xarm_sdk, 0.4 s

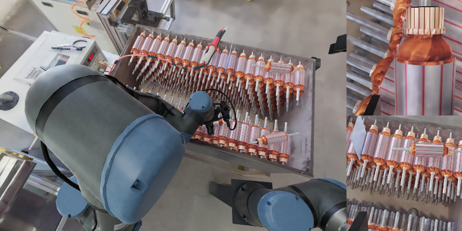R 373 -375 484, 51 -2 -86, -3 -100 1, 88. L 336 -142 -8, 5 -28 -96, -98 -21 1, 72. Camera 82 -8 793, 34 7 -94, 8 -100 -4
right.set_servo_cartesian([372.8, -375.0, 483.8, 179.7, -30.6, -1.5])
right.set_gripper_position(850)
left.set_servo_cartesian([336.0, -141.8, -7.7, 179.6, -16.3, -78.0])
left.set_gripper_position(695)

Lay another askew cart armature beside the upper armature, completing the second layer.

left.set_servo_cartesian([335.7, -141.9, -4.1, 179.7, -16.3, -78.6])
left.set_gripper_position(293)
